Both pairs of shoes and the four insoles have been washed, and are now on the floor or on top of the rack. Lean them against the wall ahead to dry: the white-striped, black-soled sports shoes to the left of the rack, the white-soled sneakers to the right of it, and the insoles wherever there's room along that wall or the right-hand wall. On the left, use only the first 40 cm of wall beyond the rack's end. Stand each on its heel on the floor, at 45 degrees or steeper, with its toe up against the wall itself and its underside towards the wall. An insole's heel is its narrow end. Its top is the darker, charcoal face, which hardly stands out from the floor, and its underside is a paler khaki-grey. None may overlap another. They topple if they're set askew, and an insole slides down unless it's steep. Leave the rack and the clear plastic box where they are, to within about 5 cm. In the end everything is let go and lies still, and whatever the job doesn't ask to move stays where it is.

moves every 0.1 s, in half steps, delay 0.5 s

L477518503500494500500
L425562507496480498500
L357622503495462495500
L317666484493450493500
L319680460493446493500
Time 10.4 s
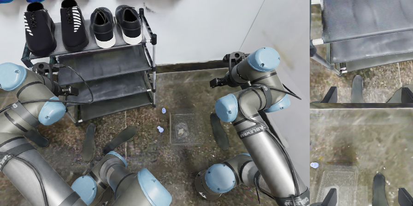C555 R579649383499589546600497508088 L397644366496587549600499509088

L353662448493452493500
L407612456495466495500
L458552477498484498500
L491512493
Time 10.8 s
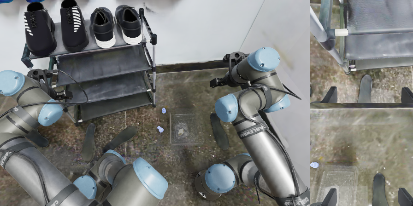C555 R579649383499589546600497508088 L375662366489589545596497528088

hold
hold
hold
hold
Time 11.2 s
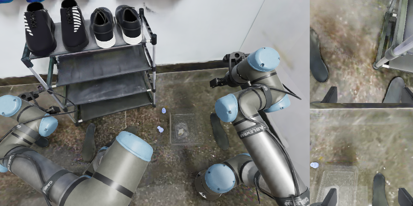C555 R579649383499589546600497508088 L356685359482590539586496550088

L492506501500498500500
L468522502498492500500
L435546502498484500500
L407574499496476500500
L392596495496470500500
L383614488496466500500
L386626480498464502500
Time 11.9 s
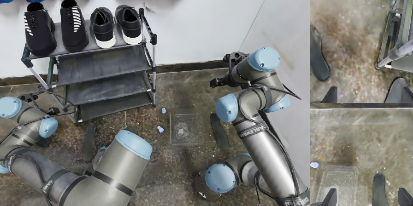C555 R579649383499589546600497508088 L354686359481590538586496551088

L394632473498464502500
L409630469498464502500
L425620467498466500500
L444604467498470500500
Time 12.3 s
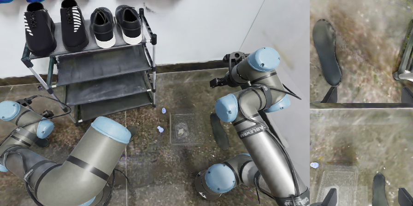C555 R579649383499589546600497508088 L335702358475591532575497566088

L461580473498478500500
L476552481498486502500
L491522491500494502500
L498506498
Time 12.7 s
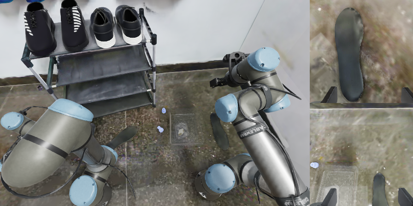C555 R579649383499589546600497508088 L317726353468591525559499581088

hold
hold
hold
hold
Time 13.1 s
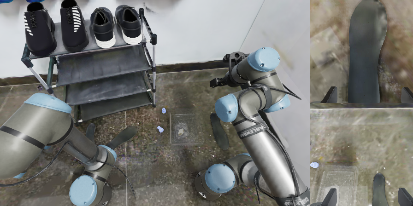C555 R579649383499589546600497508088 L312737349465591520550500587088

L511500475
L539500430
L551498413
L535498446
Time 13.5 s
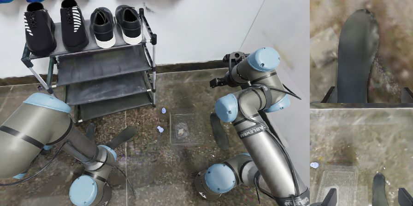C555 R579649383499589546600497508088 L312737349465591520550500587088

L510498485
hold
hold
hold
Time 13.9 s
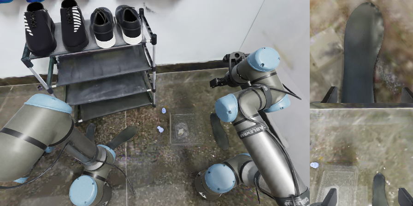C555 R579649383499589546600497508088 L318737339465591520550500587088

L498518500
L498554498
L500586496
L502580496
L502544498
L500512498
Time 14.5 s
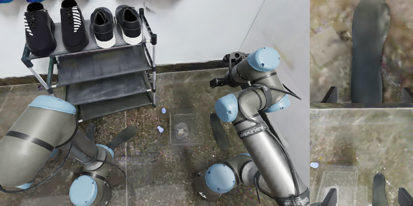C555 R579649383499589546600497508088 L319737337464591520550500587088

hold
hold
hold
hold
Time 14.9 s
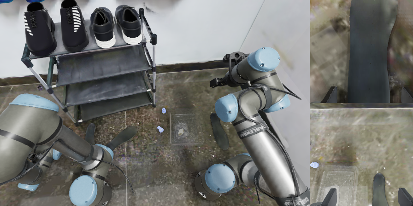C555 R579649383499589546600497508088 L319750337465591520550500587088

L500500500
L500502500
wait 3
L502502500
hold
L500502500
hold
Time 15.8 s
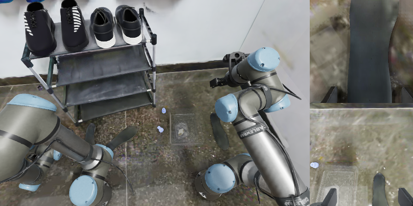C555 R579649383499589546600497508088 L319750337465591520550500587088

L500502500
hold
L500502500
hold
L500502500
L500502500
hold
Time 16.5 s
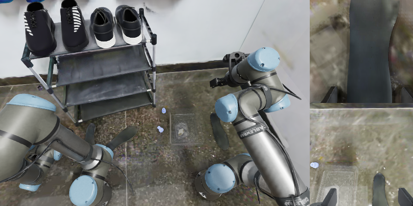C555 R579649383499589546600497508088 L319750337464591520550500587088

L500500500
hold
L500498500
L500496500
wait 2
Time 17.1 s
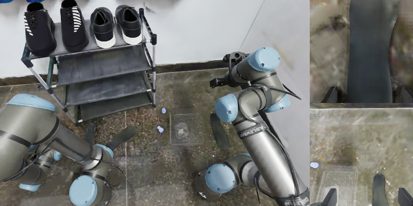C555 R579649383499589546600497508088 L319751337464591521550500587088

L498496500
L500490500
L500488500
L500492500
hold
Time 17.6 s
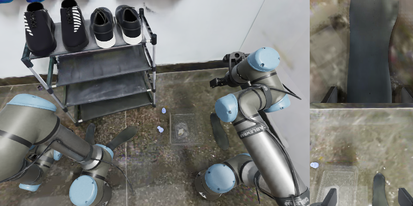C555 R579649383499589546600497508088 L319750337465591520550500587088

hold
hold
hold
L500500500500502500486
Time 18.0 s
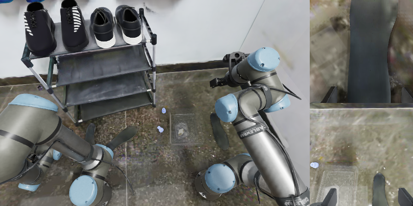C555 R579649383499589546600497508088 L319749337465591520550500587088

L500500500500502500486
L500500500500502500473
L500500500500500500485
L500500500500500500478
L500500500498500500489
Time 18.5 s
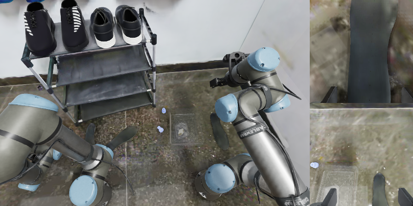C555 R579649383499589546600497508088 L319749337465591520550500587088

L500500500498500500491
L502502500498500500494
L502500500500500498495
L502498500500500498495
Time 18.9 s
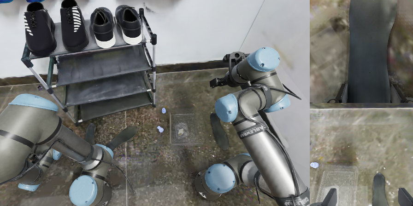C555 R579649383499589546600497508088 L319749337465591521550500586061

L502492500
L500486500
L498470500
L498458500
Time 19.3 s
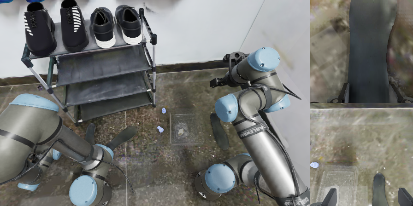C555 R579649383499589546600497508088 L319749337464591520550501586057

L498442500502500502460
L500438500
L500458500
L500482502
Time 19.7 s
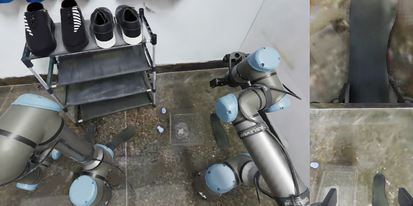C555 R579649383499589546600497508088 L319746337466592520550500587057

hold
hold
L506496503498502500490
L527488507494504499490
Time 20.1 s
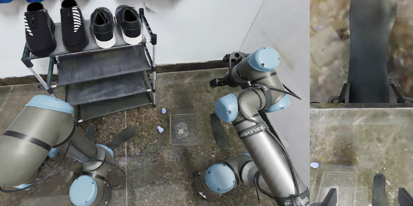C555 R579649383499589546600497508088 L319736337465591521550500587057

L557476511488510499490
L591464513482516498490
L620456508476520499490
L641450501471524503490
L657448485467528504490
L663448467467532506490
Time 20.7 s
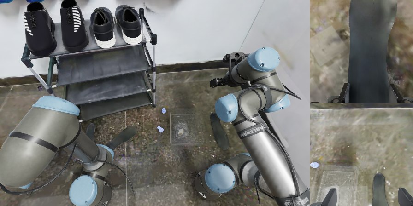C555 R579649383499589546600497508088 L324734338466592518552502585057

L662452447465532510490
L654458430464534512490
L639464416464534514490
L620472408468534516490
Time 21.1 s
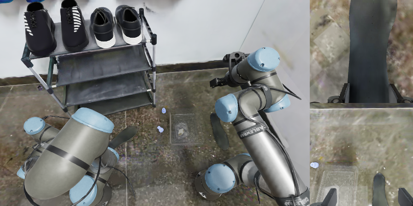C555 R579649383499589546600497508088 L348726338467594507564517575057

L598478407470534518490
L575484410474532519490
L554490420478528517490
L538494434482522514490
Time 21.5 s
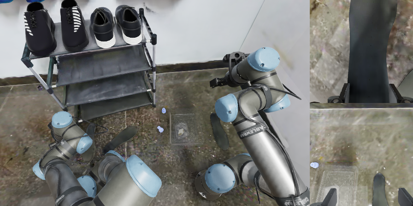C555 R579649383499589546600497508088 L376717326461592493576536554057

L526496451487518510490
L514498471493510507490
L506500487498506504490
hold
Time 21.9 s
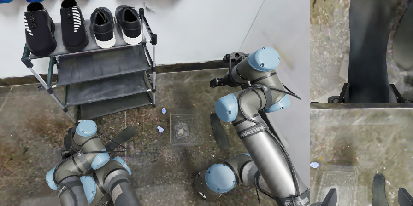C555 R579649383499589546600497508088 L392714310448585487579553530057

hold
hold
hold
L503502506500502498490
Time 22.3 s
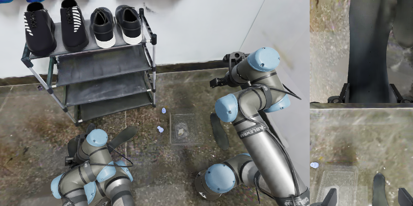C555 R579649383499589546600497508088 L395713303443581486578559521057

L517500528503510492490
L537496561506524483490
L563488592509538473490
L589484615512548465490
L621478635515558460490
L654472644515566456490
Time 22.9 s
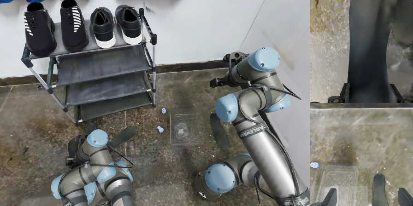C555 R579649383499589546600497508088 L396714304444582488579558519057

L688462644514574451490
L718456633512578449490
L742450616512582449490
L761446592510582449490
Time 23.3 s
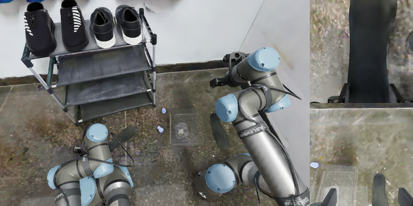C555 R579649383499589546600497508088 L411711324461592508592539499057

L766442562510580449490
L758442531508576451490
L741444505506570454490
L713448487505562460490
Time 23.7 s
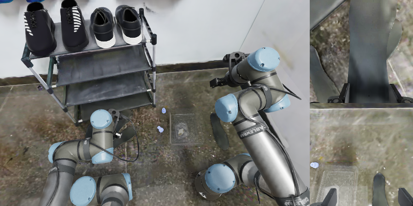C555 R579649383499589546600497508088 L449704349501597526589511455057

L676456477504550468490
L630468473503538476490
L579480481500522486490
L535490492501510492490
